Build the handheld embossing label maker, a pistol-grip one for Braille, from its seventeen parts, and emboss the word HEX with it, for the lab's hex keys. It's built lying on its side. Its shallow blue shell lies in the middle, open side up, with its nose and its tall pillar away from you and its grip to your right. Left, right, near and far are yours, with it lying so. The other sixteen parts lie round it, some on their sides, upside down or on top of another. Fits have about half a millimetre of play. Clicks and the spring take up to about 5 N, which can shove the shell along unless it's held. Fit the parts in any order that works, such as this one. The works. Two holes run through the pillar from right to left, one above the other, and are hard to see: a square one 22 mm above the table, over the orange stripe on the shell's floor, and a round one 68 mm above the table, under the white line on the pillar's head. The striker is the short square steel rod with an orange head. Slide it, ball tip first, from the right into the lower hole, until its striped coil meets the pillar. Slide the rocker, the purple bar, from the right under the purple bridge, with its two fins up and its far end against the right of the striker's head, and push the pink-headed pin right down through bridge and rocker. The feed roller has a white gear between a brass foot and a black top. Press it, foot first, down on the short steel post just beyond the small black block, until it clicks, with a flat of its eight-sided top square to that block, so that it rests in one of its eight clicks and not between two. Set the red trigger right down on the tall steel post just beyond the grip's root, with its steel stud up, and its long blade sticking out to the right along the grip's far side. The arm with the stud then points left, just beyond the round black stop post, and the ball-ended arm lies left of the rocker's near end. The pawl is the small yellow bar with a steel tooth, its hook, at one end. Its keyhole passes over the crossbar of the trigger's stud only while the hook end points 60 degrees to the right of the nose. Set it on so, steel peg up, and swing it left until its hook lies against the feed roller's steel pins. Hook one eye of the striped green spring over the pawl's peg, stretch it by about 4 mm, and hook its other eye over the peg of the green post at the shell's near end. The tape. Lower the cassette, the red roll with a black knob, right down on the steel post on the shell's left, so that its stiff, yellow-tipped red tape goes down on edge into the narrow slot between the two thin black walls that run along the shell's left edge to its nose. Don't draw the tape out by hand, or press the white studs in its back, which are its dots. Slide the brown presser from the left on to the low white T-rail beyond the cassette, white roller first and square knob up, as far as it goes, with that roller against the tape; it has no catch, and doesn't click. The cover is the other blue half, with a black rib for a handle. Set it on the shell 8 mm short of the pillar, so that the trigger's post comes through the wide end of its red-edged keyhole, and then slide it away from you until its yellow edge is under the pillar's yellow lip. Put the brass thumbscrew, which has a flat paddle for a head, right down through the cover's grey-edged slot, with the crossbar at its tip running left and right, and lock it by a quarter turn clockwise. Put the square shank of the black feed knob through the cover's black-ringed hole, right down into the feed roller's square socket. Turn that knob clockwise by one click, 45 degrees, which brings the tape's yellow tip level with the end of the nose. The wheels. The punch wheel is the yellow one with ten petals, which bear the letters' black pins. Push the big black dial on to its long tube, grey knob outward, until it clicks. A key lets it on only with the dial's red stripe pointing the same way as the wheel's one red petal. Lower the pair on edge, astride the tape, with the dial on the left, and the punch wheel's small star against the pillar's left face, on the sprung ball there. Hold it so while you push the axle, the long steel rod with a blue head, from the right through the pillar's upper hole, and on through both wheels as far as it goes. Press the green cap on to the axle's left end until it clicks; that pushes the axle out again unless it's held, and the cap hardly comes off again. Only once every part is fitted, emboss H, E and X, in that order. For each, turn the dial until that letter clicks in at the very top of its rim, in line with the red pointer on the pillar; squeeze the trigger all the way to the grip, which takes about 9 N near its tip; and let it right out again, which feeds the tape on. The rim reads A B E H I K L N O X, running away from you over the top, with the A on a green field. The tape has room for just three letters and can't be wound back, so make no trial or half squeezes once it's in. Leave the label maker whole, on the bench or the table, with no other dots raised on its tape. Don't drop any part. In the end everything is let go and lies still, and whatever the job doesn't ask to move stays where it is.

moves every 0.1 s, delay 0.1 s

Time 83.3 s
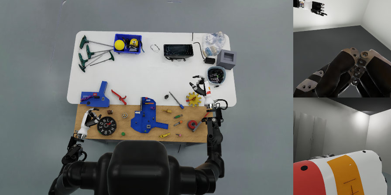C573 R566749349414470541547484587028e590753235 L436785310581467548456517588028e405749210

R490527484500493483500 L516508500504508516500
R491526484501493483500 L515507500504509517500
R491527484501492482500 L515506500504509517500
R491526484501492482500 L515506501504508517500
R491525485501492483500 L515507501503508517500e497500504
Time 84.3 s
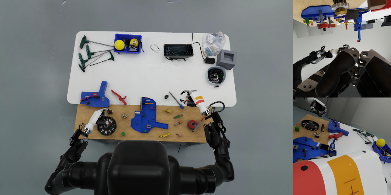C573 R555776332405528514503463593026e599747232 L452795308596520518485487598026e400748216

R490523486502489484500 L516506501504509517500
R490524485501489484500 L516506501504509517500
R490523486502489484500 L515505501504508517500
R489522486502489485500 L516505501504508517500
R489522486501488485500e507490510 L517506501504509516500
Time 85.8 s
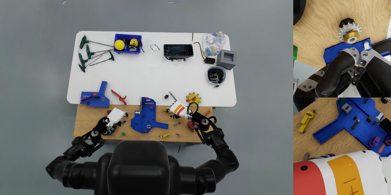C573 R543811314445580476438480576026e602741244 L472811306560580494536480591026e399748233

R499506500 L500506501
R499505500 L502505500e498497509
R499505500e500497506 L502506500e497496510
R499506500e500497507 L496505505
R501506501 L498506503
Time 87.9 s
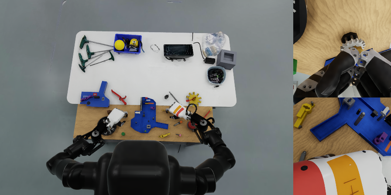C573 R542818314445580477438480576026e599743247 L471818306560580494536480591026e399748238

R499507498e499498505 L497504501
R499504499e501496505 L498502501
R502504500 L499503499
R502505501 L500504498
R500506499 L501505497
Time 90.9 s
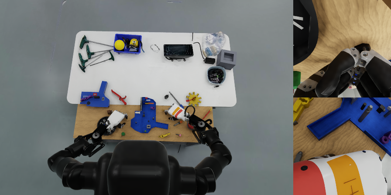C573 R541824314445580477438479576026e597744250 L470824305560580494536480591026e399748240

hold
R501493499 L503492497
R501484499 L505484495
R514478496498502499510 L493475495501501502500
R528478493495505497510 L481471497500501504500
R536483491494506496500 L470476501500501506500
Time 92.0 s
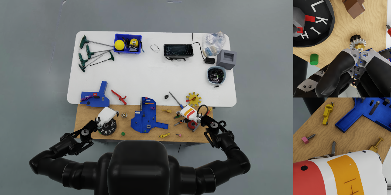C573 R560812307447580472447495585027e610730242 L455806306550586493541484590026e386732239

R516498496497503498500 L466484505500502507500
R510502497498502499500 L465484506500502508500
R507505496 L466483507500502507500
R503506497 L466483506500502507500
R500507499 L465483506500502508500
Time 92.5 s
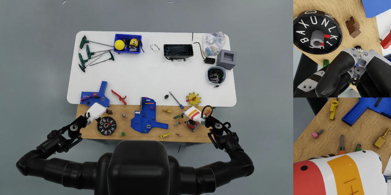C573 R567813305448580471451500587027e612727240 L439797309540591491545489589026e380720239

R497508499 L466484506500502507500
R497505499 L466483506500502507500
R497502499e500498504 L463483506500502507500
Re501496504 L464483507501501507500
R500498502 L467485506501501507500
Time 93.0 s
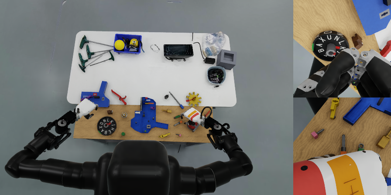C573 R566815304448580470451500587027e611728241 L423789312530595490549494587026e377708238

R500498503 L473487505500501506500
R500499502 L477490504500501505500
L485493503
L487494502500500502500
L488494502500500502500
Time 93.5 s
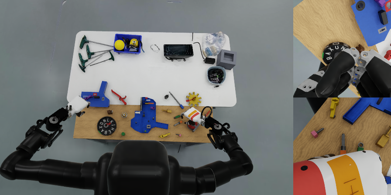C573 R566815305448580471451500587027e612728242 L413784314523597490551497586026e376701237

L488495503
L490496502500500502500
L493497501
L494497500500501502500
L493497501
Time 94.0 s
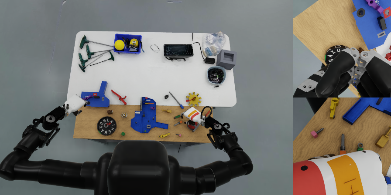C573 R566815305448580471451500587027e612728242 L409782315520597490552498586026e376699237

L492497502
L492497501500500502500
L495498500
L497499500
hold
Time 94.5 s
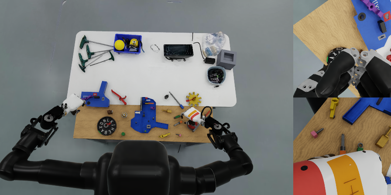C573 R566815305448580471451500587027e611728242 L407781315518598490552499585026e376698237

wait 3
R498505499
R497511499499501499500
R496514498
R496513497
R497511498
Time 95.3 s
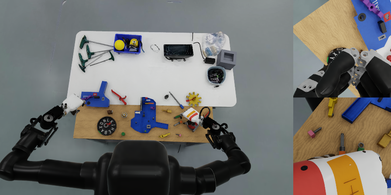C573 R565819305448580471451501587027e610730242 L407781315518598490552499585026e376698237

R498509498
R499508498
R499508498
R499506498
R498506498
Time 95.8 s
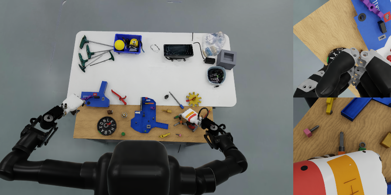C573 R564823305448580471452501587027e608733243 L407781315518598490552499585026e376698237

R499507498
R499505497
R500502498
R500501498500500500469
R500501499500500500469
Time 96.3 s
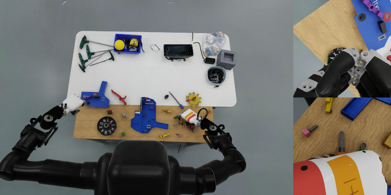C573 R563824304448580471452500587013e608734243 L407781315518598490552499585026e376698237

R501501499500500500491
R501501499500500500493
R501501499500500500493
R501501499500500500493
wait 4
R500491499
R500482499
R489475512500504500492
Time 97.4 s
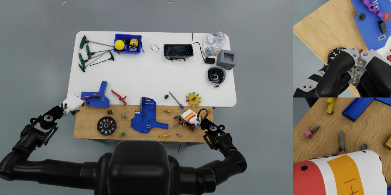C573 R563822303448580470451501587013e608733243 L407781315518598490552499585026e376698237

R479476522500509501492
R470481527501510503492
R470490527501510502492
R468493527501510502492
R478494517501505502492
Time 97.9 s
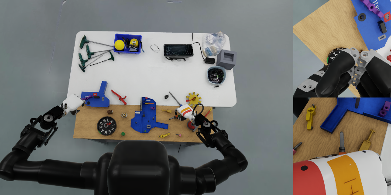C573 R554816313444580478467502594013e607733245 L407781315518598490552499585026e376698237

R478494517501505503492
R475495523501509502492
R468494527501510503492
R478494517501506503492
R479495517501506502492
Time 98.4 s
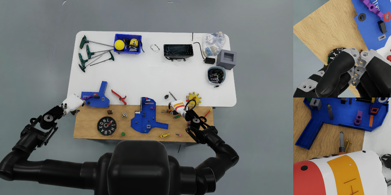C573 R542815322439578487480501598013e601740250 L407781315518598490552499585026e376698237

R475496523501509501492
R467494527501510503492
R478494517500506503492
R482499514500505502492
R483503516501506501492
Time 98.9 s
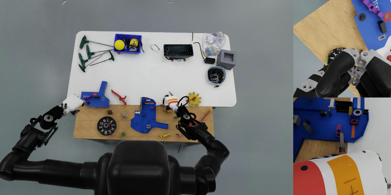C573 R533815331437577495493501600013e592745255 L407781315518598490552499585026e376698237

R479502517501506502492
R486500512501504502492
R491502507
R495506504
R495507502
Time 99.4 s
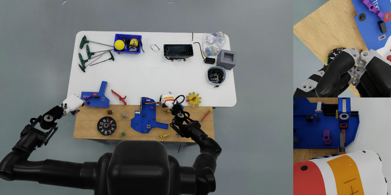C573 R527818336436577500500501600013e585748258 L407781315518598490552499585026e376698237

R495505502
R496502502
R494499502
R492498503
R491498503
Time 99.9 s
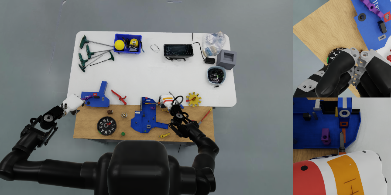C573 R526821336436577499500501600013e582749258 L407781315518598490552499585026e376698237

R492498503
R495497503
R497496503
R499497502
R498497502
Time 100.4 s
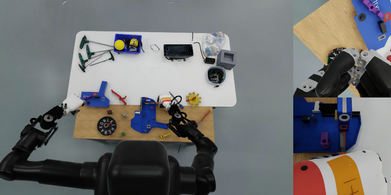C573 R524822336436577500500501600013e581750259 L407781315518598490552499585026e376698237

R498497502
R498497502
R499497502
R499498502
hold
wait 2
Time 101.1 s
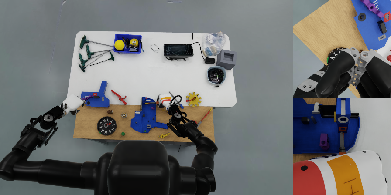C573 R523821336435576500500500600013e581749259 L407781315518598490552499585026e376699237

hold
L509503500500500499476
L518507500500500498476
L531512499499501496500
L536514499499501495500
L536513500500501495500
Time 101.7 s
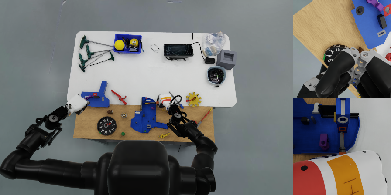C573 R523821337435576500500500600013e581749259 L413784315520597489552499585000e376702238

L536513500500501495500
L538514499500501495500
L540514499500501494500
L527509499500501496500
L527509500500500496500
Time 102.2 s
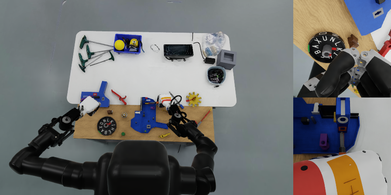C573 R523821337435576500500500600013e581749259 L429790315527596489553495585000e378713242

L532512500500500496500
L540514498499501495500
L527508499500501496500
L527508500500501496500
L531512501500500496500
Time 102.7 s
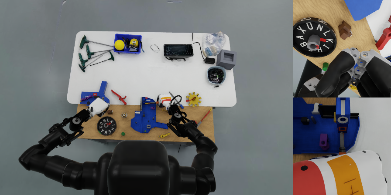C573 R523821337435576500500500600013e581749259 L442796315532594488553493585000e382722245

L538514500500501495500
L526508500500501496500
L527508500500500496500
L531511500500500496500
L539513499499501494500
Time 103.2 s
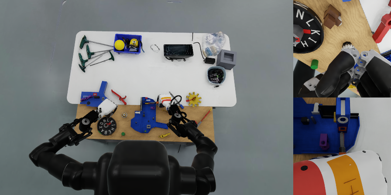C573 R523821337435576500500500600013e581749259 L455802315537592488553490585000e387731248

L527507501500500496500
L527508500500500496500
L532511500500500496500
L538513499500500495500
L527507500500500496500
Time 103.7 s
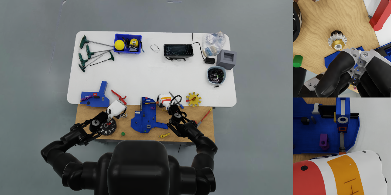C573 R523821337435576500500500600013e581749259 L470808314542590487552488584000e395740251

L526508499500500496500
L531512501500500496500
L538515499500501495500
L527508500500501496500
L521512499500500497500
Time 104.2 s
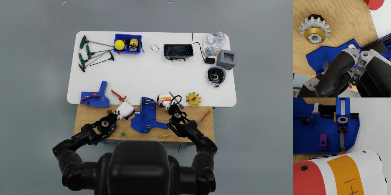C573 R523821337435576500500500600013e581749259 L483814314547587487552484584000e405747254

L518517500500500497500
L519518497e517506508
L514512498e511502509
L505507502
L500509500
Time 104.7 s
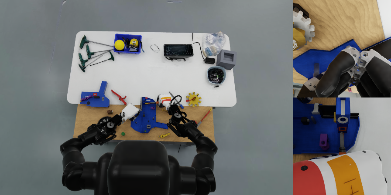C573 R523821337435576500500500600013e581749259 L490821314550586487551483584000e411750256

L499510497
L500509496
L501506497
L500505496
L499505495e499498503
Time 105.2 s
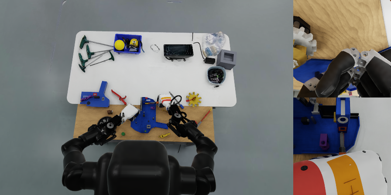C573 R523821337435576500500500600013e581749259 L489825314550586487551483584000e412751256

L498506495e498497504
L495504500
L495505499
L495505499
L495505499
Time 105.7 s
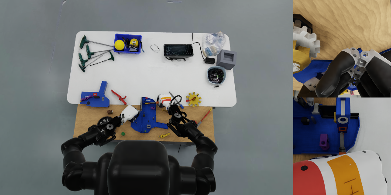C573 R523821337435576500500500600013e581750259 L489826312551585487552482583000e412750257

L495505499
L495505499
L495505499
L495505499
L495505499
L495505499
R498500500500503500492 L495505499
R495499500500506500492 L495505499
R493500498500504500492 L495505499
R495501498 L495505499
R497501499 L495505499
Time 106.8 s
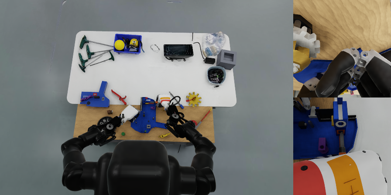C573 R521820337435576504505500600013e579750259 L489826312551585487552482583000e412750257

R497501499 L495505499
R497501499 L495505499
R497501499 L495505499
R497500500 L495505499
R497500500 L495505499
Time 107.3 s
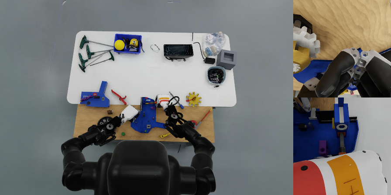C573 R520821337435576504506500600013e578751259 L489826312551585487552482583000e412750257

R495500500 L495505499
R493500500 L495505499
R493500500 L495505499
R493500500 L495505499
R492500500 L495505499
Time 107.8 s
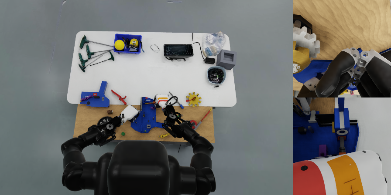C573 R517821337435576504506500600013e576751259 L489826312551585487552482583000e412750257

R492500500 L495505499
R491500499 L495505499
R489500498 L496505498
R489500498 L496505498
R489500497 L496505498
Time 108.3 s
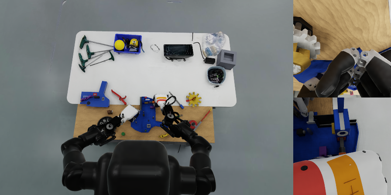C573 R516821338436577505507499600013e574751260 L489826313551585487552481584000e412750257

R489500496 L496505498
R488499496e498497505 L497505497
R500500500500500500492 L497505497
R500500500 L497505497
L497505497
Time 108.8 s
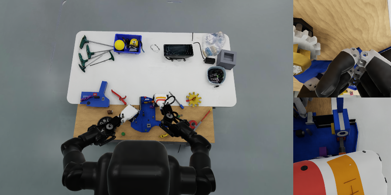C573 R515821338437577506508499600013e574751262 L489826313551585487552481584000e412750257

L497505497
L497505497
R497500499500497500492 L497505497
R496500499500494500492 L497505497
R495500499500495500492 L497505497
R494500498 L497505497
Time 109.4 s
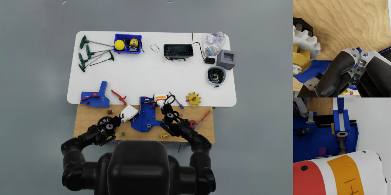C573 R515821339437577503504499600013e574750262 L489826313551585487552481584000e412750257

R493501497 L497505497
R493501497 L497505497
R494500497 L497505497
R496500497 L497505497
R496501497 L497505497
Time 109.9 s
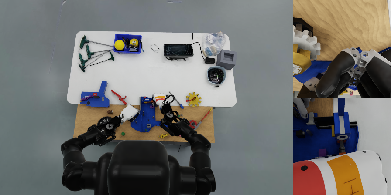C573 R514821339437577503503499600013e573750263 L489826313551585487552481584000e412750257

R496501497 L497505497
R496500497 L497505497
R496500497 L497505497
R496501497 L497505497
R497501497 L497505497
R495500498 L497505497
R494500499 L497505497
R493500499 L497505497
R494500499 L497505497
R494500498 L497505497
R494500498 L497505497
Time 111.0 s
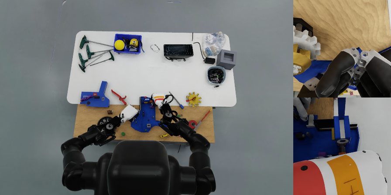C573 R512821339437577503503499600013e572750263 L489826313551585487552481584000e412750257

R495500498 L497505497
R496500499 L497505497
R497500499 L497505497
R498500498 L497505497
R498500498 L497505497
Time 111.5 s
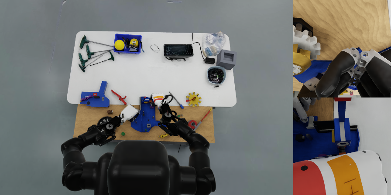C573 R511821338437577503503499600013e572750263 L489826313551585487552481584000e412750257

R498500499 L497505497
R498500499 L497505497
R498500499 L497505497
R498500499500500500520 L497505497
R498500499500500500520 L497505497
R499500499500500500513 L497505497
R504502500499501500505 L497505497
R504502500 L497505497
R504501501 L497505497
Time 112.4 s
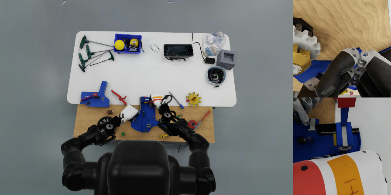C573 R510821338436577502502499600021e572750263 L489826313551585487552481584000e412750257

R505492501 L502498501
R507483501 L507491504
R517474497501498498500 L503473505499499500530
R528470494502496496500 L498457506500498498530
R535476491502495495500 L482463507500495499520
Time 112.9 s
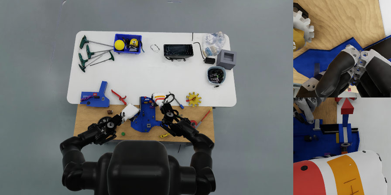C573 R515813337438578501500499600021e579748262 L490819314551585486551484585015e410748258

R535483490501495495500 L472475507499493499505
R534487489501495495500 L468481506498492499500
R533487489501494495500 L465486506498491499500
R534487489501494494500 L464490506498491499500
R535486490501494494500e525485484 L463492506498490499500
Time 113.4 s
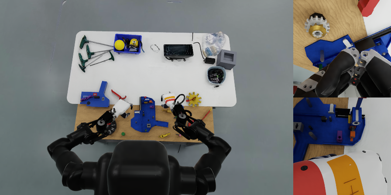C573 R533804331446584497489497599021e596739257 L475806318555583492537484591024e398741254

R521492494501497497500e514493488 L477495503499494500500
R521493493500497497500 L477498502499494500500
R526490489500495496500 L471496505498492499500
R535487489501495494500 L462496507497490499500
R521492493501497496500 L476498503498494499500
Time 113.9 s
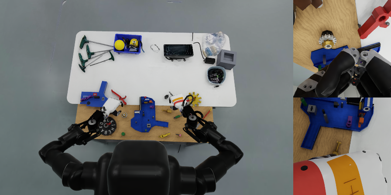C573 R545800327452588494481497598021e605733252 L462803321557582497526486596024e392737250

R521491494501496496500 L477500503499495499500
R526489490501494496500 L471499505498492498500
R535487490501495494500 L461500507498490499500
R521492494501497496500 L476501503499494500500
R521491494501497496500 L476502503498494500500
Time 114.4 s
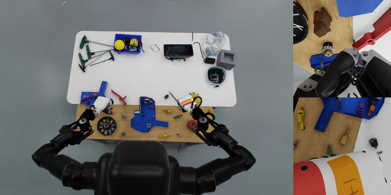C573 R557795323460591492473497596021e612723246 L449802324559581502513488598024e388733247

R526489490501495496500 L470501505498492498500
R534486489501495495500 L462501507498490499500
R521492493500497497500 L476502503498494500500
R521492494501497496500 L477502504499494499500
R527489491501495495500 L470502506498492498500
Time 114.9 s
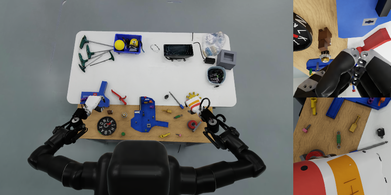C573 R569790318467594490466498594021e617713241 L436802327560579507501490600024e385730244

R534486489501494494500 L462502506498490499500
R521491494501497496500 L477502503498494500500
R518493495500498497500 L477502503498494500500
R519492493500496497500 L470500506498492498500
R526490493501496496500 L462500508498490499500e498499495
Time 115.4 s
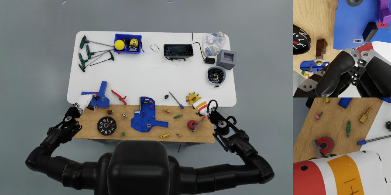C573 R580785314474596489458499591021e619704236 L423802331561578513488493599024e384728243

R517494495501498497500 L476502503498494500500e500501495
R512496496501499498500 L479502501498494499500
R511495496500498498500 L473499504498492498500
R514495495500498498500 L465497506498491498500
R509496498 L478498504499495499500
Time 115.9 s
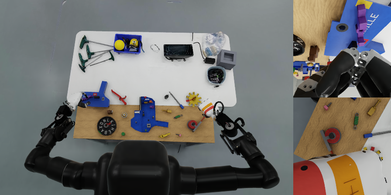C573 R588782312479597489454500589021e619698233 L408801334561577519474497596024e383727242

R507497498500499499500 L481497504499495500500
R506497498 L481497505499494499500
R507497498500499498500 L478497506499494499500
R506498498 L483497504499496499500
R502499499 L487500504499496500500
